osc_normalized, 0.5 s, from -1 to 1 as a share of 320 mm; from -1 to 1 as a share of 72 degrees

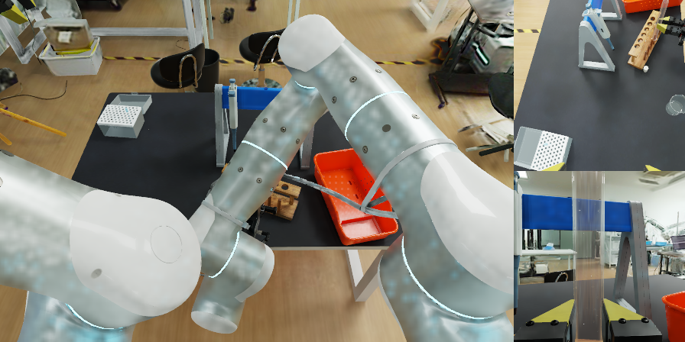R 598 4 143, 97 -26 -1, -26 -97 1, 19. L 720 471 540, 11 -30 -95, -99 -8 -8, 47. Camera 60 27 839, 63 -2 -77, -2 -100 1

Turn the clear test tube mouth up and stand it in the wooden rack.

[0.003, 0.000, 0.216, 0.003, -0.003, 0.000, 1.00, 0.000, 0.000, 0.000, 0.000, 0.000, 0.000, -0.10]
